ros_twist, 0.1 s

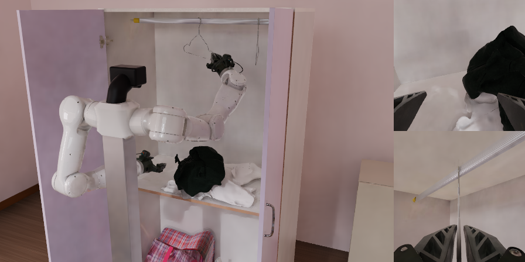R 692 -51 734, 53 69 50, 80 -60 -2, 8. L 478 156 202, 99 -11 -12, -13 -98 -17, 78. Camera -1102 -877 944, 85 44 -29, 46 -89 0

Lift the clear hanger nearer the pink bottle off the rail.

right_twist: {linear: {x: 0.000, y: 0.000, z: 0.000}, angular: {x: -0.06, y: -0.02, z: 0.04}}
right_gripper: {position: 0.000}
left_twist: {linear: {x: 0.000, y: 0.000, z: 0.000}, angular: {x: 0.00, y: 0.00, z: 0.00}}
left_gripper: {position: 0.078}
